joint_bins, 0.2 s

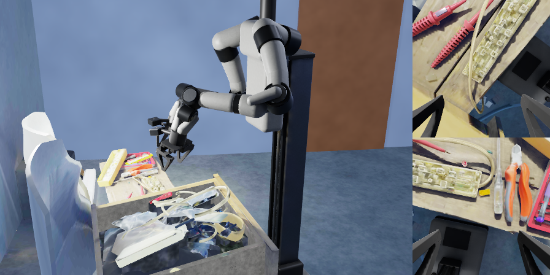R joints 25 14 -13 -139 1 86 2, 407 -127 125, 41 8 -91, 21 -98 1, 89. L joints -20 46 -39 -121 8 72 -34, 461 137 167, 15 -21 -96, -82 -57 0, 89. Torso joints 720. Base. Camera 927 1619 831, -35 -87 -34, -93 37 0

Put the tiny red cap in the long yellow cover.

128 128 128 128 128 128 128 253 128 128 128 128 128 128 128 253 128 136 129 128
